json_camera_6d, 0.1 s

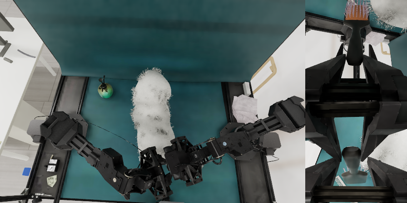R 70 230 655, -51 49 71, -31 -87 38, 42. L 57 229 634, 60 10 79, -35 -85 38, 22. Camera 1010, 2 -43 -90
{"right": {"position": [0.070, 0.230, 0.655], "rotation": [-0.801, 0.020, -0.598, -0.306, -0.872, 0.381], "gripper": 0.042}, "left": {"position": [0.057, 0.229, 0.634], "rotation": [-0.716, 0.509, 0.478, -0.355, -0.855, 0.379], "gripper": 0.022}}

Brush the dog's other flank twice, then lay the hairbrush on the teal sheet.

{"right": {"position": [0.076, 0.237, 0.657], "rotation": [-0.809, 0.045, -0.586, -0.324, -0.866, 0.381], "gripper": 0.042}, "left": {"position": [0.054, 0.230, 0.625], "rotation": [-0.708, 0.506, 0.492, -0.341, -0.856, 0.389], "gripper": 0.000}}
